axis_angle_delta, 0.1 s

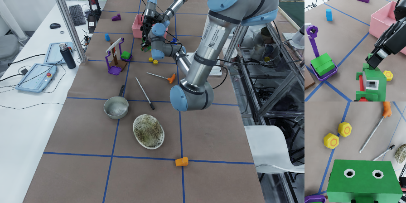R 481 -70 174, 19 80 -57, -32 59 74, 29. L 449 31 195, 27 -57 -78, -83 -55 10, 17. Camera 366 1136 1015, 2 -59 -81, -100 -4 0

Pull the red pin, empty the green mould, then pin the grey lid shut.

right position: 0.0 0.0 0.0; gripper: 0.0
left position: 0.2 -0.8 -0.8; rotation: -0.71 0.49 -0.51 0.1; gripper: 0.0
